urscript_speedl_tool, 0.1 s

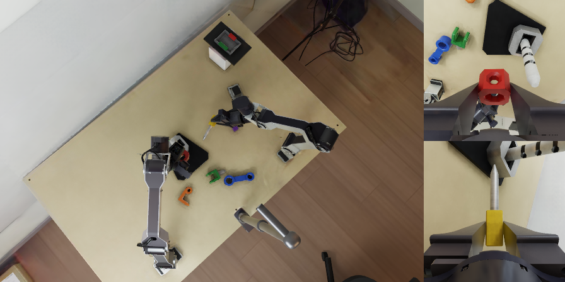R 14 1404 354, -83 56 0, -56 -82 12, 22. L -115 1256 174, 28 93 25, -79 8 61, 42. Camera 1495, 0 98 19, 100 0 0

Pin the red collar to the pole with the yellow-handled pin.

speedl(in_tool([0.008, 0.052, 0.035, -0.47, -0.35, 0.21]), a=5) # right
rq_move(234) # right
speedl(in_tool([-0.046, 0.134, 0.030, 0.05, -0.21, 0.38]), a=5) # left
rq_move(176) # left
